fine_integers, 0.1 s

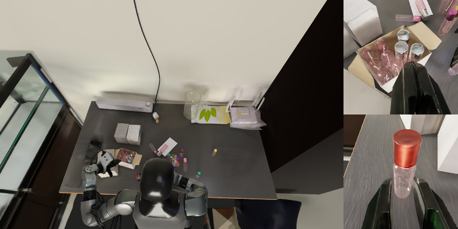R 159 150 35, -3 90 -42, 100 4 -1, 19. L 214 258 132, 56 -62 -55, -74 -67 0, 0. Camera -114 -42 1103, 56 3 -83, 7 -100 1
15856,15038,3464,-14938,-15434,-9434,1853,21368,25829,13236,22602,-9945,12198,0

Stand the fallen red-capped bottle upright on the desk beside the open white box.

15856,14944,2864,-14909,-15540,-9411,560,21362,25839,13218,22609,-9930,12190,0
